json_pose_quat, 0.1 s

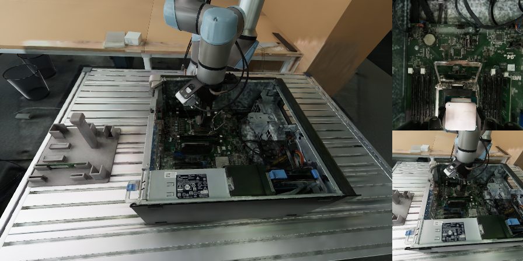R 336 -38 69, 0 -1 -100, 100 -2 0, 45. Camera 740 -135 511, -62 12 -77, 9 99 8
{"arm": {"position": [0.336, -0.038, 0.069], "rotation": [0.001, 0.716, 0.698, -0.003], "gripper": 0.045}}

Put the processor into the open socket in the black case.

{"arm": {"position": [0.337, -0.038, 0.059], "gripper": 0.005}}
